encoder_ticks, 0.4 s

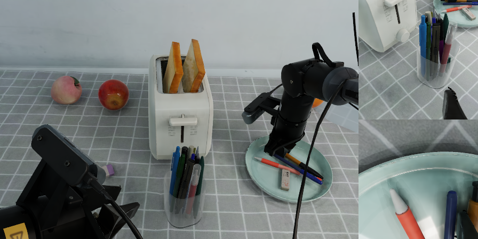R joints 10 133 -105 -6 61 -30, 475 -228 16, 10 -11 -99, 68 -72 15, 10. L joints -42 57 -29 1 9 -3, 226 92 192, 62 -55 -56, -67 -74 -1, 28. Camera 16 29 525, 74 -3 -67, -1 -100 3
2167,3557,859,1974,2747,1701,10,1573,2700,1721,2062,2148,2019,28

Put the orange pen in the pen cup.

2188,3391,955,1979,2739,1730,6,1573,2700,1721,2062,2148,2019,28
